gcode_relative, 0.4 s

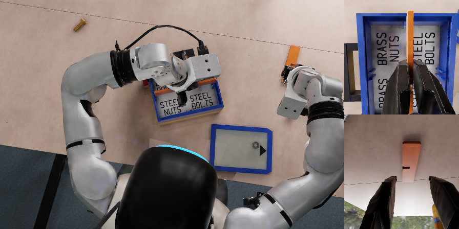R 390 -201 64, 41 -1 -91, 0 100 -1, 37. L 284 27 100, 18 -35 -92, -86 -50 2, 5. Camera 56 7 920, 17 6 -98, 30 -95 0

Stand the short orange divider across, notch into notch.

T1 G91 G1 X0.0 Y0.0 Z0.0 A0.0 B0.0 C0.0 S37.5
T2 G91 G1 X-1.1 Y-0.8 Z-12.4 A-0.1 B0.1 C-0.1 S0.0
